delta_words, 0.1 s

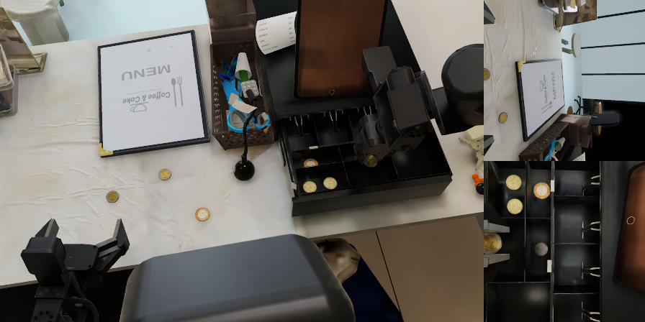R 218 761 432, -2 99 16, 99 0 15, 25. L -280 756 311, 1 27 96, 100 0 -1, 107. Camera 891, -2 88 48, 100 2 0

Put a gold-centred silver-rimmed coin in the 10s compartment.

R right 8 down 21 tipaway 0 close 25
